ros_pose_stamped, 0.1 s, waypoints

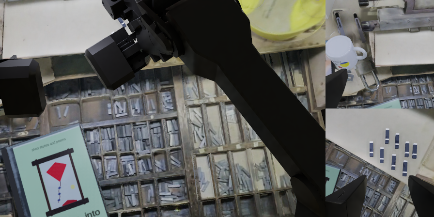R 425 22 184, 41 26 -88, 54 -84 1, 41. L 349 224 276, 76 -2 -65, -1 -100 2, 86. Camera 98 12 797, 33 -2 -94, -5 -100 0
right_pose: {position: {x: 0.4252, y: 0.0223, z: 0.1837}, orientation: {x: -0.929, y: -0.273, z: -0.241, w: 0.066}}
right_gripper: {position: 0.0412}
left_pose: {position: {x: 0.3495, y: 0.2243, z: 0.2763}, orientation: {x: 0.908, y: 0.000, z: 0.420, w: 0.011}}
left_gripper: {position: 0.0860}

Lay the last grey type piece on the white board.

finished: true
